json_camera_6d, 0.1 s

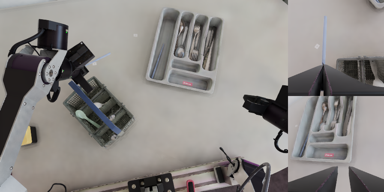R 318 6 563, -23 -39 89, 93 18 32, 15. L -191 -92 575, 3 -19 98, 61 78 13, 3. Camera 762, 0 -26 -96
{"right": {"position": [0.318, 0.006, 0.563], "rotation": [0.285, -0.903, -0.323, 0.932, 0.181, 0.315], "gripper": 0.015}, "left": {"position": [-0.191, -0.092, 0.575], "rotation": [0.788, -0.599, -0.143, 0.614, 0.778, 0.128], "gripper": 0.003}}

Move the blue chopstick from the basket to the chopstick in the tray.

{"right": {"position": [0.318, 0.006, 0.563], "rotation": [0.284, -0.903, -0.323, 0.932, 0.181, 0.315], "gripper": 0.016}, "left": {"position": [-0.156, -0.099, 0.593], "rotation": [0.747, -0.640, -0.178, 0.663, 0.736, 0.136], "gripper": 0.000}}
